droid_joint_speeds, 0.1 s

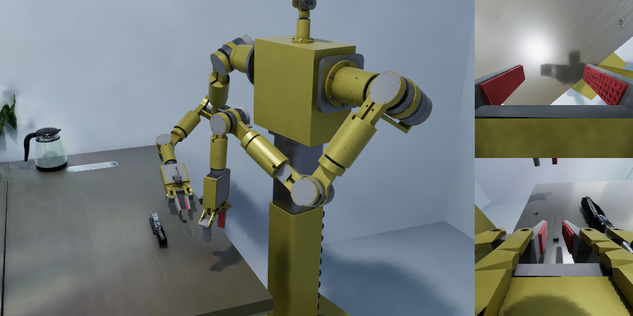R joints -113 53 -108 100 -77 47 -99, 321 -223 49, 23 87 -44, 96 -27 -3, 24. L joints -120 -104 155 -94 -23 114 -17, 380 80 99, 3 -6 -100, -85 -53 0, 83. Torso joints 238. Base. Camera 1121 1331 872, -52 -78 -34, -84 55 0

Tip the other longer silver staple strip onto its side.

[0.23, -0.47, -0.60, 0.60, -0.99, -0.69, 1.49, 0.68, 0.00, 0.00, 0.00, 0.00, 0.00, 0.00, 0.00, 0.00, 0.000, 0.000, 0.000, 0.00]
